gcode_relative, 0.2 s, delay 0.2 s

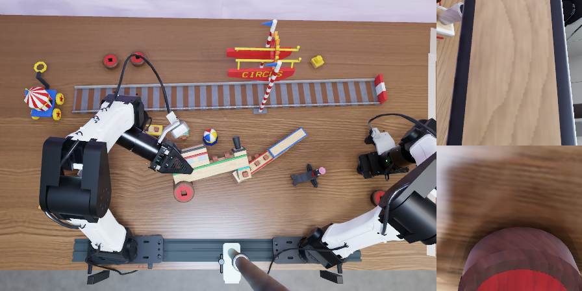R 232 -467 18, 0 0 -100, 15 -99 0, 79. L 202 79 156, -39 -85 -34, -47 -13 87, 31. Camera 40 21 912, 28 -2 -96, 0 -100 2

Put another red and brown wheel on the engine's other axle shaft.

T1 G91 G1 X-0.4 Y-0.4 Z0.2 A0.0 B0.2 C0.0 S37.1
T2 G91 G1 X0.0 Y0.0 Z0.0 A0.0 B0.0 C0.0 S0.0
